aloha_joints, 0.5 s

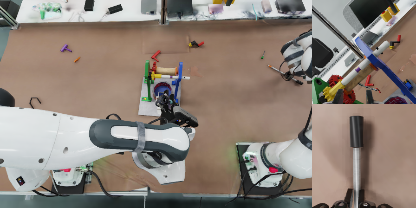R joints 20 34 -41 -130 66 166 55, 498 -802 21, 22 -20 -95, -73 62 -30, 9. L joints -56 9 -34 -124 80 100 -88, 249 -13 302, 95 -3 -30, -23 -71 -66, 31. Camera -10 28 930, 33 2 -94, 0 -100 -3
[-0.979, 0.166, -0.596, -2.171, 1.396, 1.744, -1.536, 0.36, 0.355, 0.585, -0.714, -2.278, 1.153, 2.902, 0.959, 0.11]

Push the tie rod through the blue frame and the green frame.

[-0.979, 0.166, -0.596, -2.171, 1.396, 1.744, -1.536, 0.35, 0.273, 0.549, -0.578, -2.224, 2.160, 3.069, -0.036, 0.00]
